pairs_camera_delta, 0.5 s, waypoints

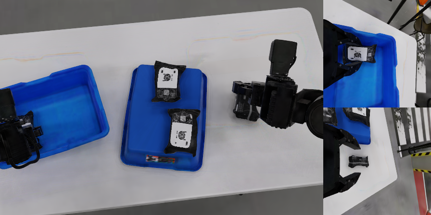R 257 -54 951, 8 -18 98, 99 14 -5, 89. L -400 80 1025, -28 1 96, 91 -30 27, 60. Camera 1016, 0 -36 -93

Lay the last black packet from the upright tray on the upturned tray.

R: position x=+0 y=+0 z=+0 grip=+1 | L: position x=+136 y=-35 z=-95 rotation rx=+0.1 ry=+2.0 rz=+5.0 grip=-41
